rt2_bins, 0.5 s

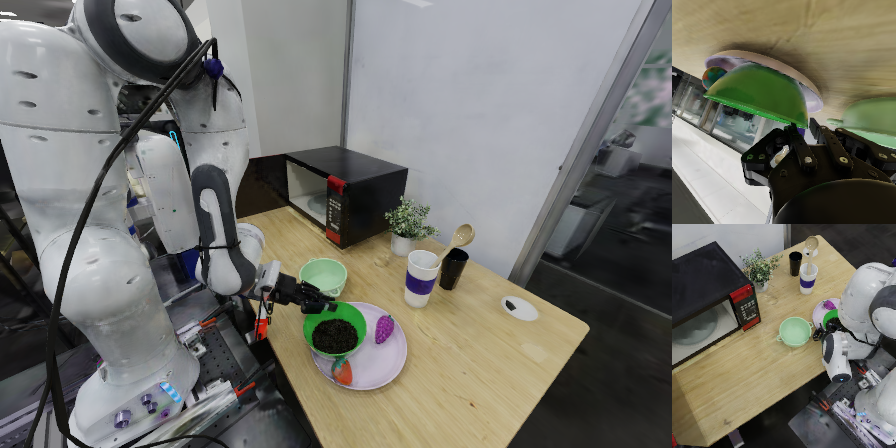R 385 -116 67, 69 -57 -45, 49 82 -29, 30. Camera 67 -484 606, 58 64 -51, 74 -68 0

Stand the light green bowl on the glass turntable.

0 128 128 128 128 128 127 255
